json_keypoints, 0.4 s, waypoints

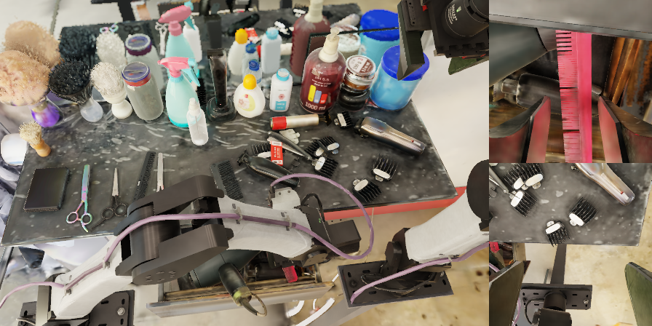R 276 -352 304, 45 2 -90, 2 -100 -1, 87. L 105 -109 -64, 48 8 -88, 13 -99 -3, 40. Camera -127 2 709, 53 -6 -85, -11 -99 0
{"right": {"points": [222.3, -353.9, 411.0, 274.5, -298.4, 303.9, 277.1, -405.4, 303.2]}, "left": {"points": [47.9, -119.1, 40.9, 108.8, -139.0, -65.0, 101.3, -79.2, -63.4]}}

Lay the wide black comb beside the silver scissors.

{"right": {"points": [216.3, -334.1, 395.0, 267.7, -277.7, 288.0, 271.8, -384.6, 287.1]}, "left": {"points": [50.4, -115.1, 167.5, 111.0, -136.0, 61.7, 103.4, -76.4, 62.7]}}
